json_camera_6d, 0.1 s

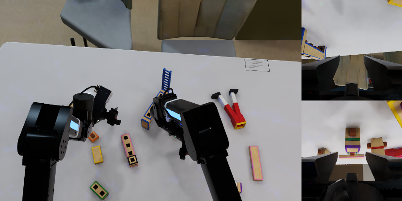R 173 158 1022, 68 50 53, 22 -84 50, 58. L -152 24 1072, 39 -26 88, -87 -43 25, 50. Camera 1023, 1 -50 -86
{"right": {"position": [0.173, 0.158, 1.022], "rotation": [-0.697, 0.219, 0.683, 0.224, -0.838, 0.497], "gripper": 0.058}, "left": {"position": [-0.152, 0.024, 1.072], "rotation": [-0.316, 0.863, 0.395, -0.867, -0.432, 0.249], "gripper": 0.050}}

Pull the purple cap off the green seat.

{"right": {"position": [0.177, 0.161, 1.028], "rotation": [-0.697, 0.219, 0.682, 0.224, -0.837, 0.498], "gripper": 0.060}, "left": {"position": [-0.152, 0.023, 1.072], "rotation": [-0.316, 0.863, 0.395, -0.867, -0.432, 0.249], "gripper": 0.051}}
